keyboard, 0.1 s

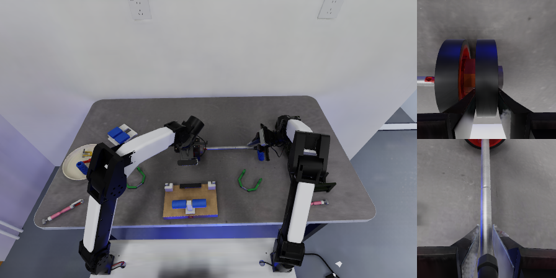R 191 747 584, -74 65 17, -2 -28 96, 13. L -91 715 555, -2 88 47, -100 0 -5, 24. Camera 815, 0 76 64, 100 0 0

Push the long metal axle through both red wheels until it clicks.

R> x13 L> x24
